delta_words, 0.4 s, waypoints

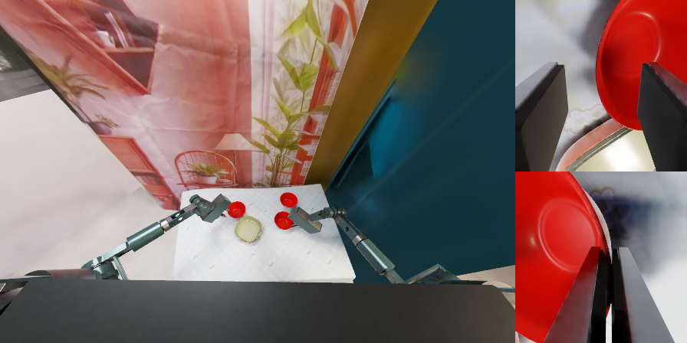R 202 896 385, -36 91 20, 80 41 -44, 2. L -186 862 441, 31 92 25, 71 -39 59, 31. Base. Camera 949, 0 75 66, 100 0 0

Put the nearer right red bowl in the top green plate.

R left 2 up 8 tipaway 0 close 2 L right 0 tipaway 0 close 1 B500500500
